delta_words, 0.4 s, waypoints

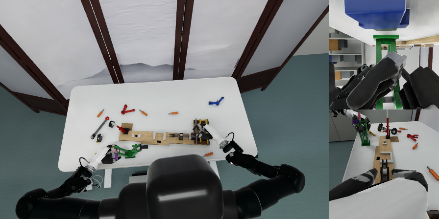R 157 1014 396, -96 27 5, 5 2 100, 24, tips -18 141 185, -14 180 189, -25 143 149, -46 148 144, -68 151 138. L -256 1081 295, 95 25 16, -16 0 99, 47, tips 44 111 190, 43 193 192, 49 130 149, 69 135 140, 89 138 130. Camera 1143, 0 88 47, 100 0 0

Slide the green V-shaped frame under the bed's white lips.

R tipaway 0 open 7t500501500i500499500 L right 10 down 3 tipaway 0 open 6t500500500i500500500
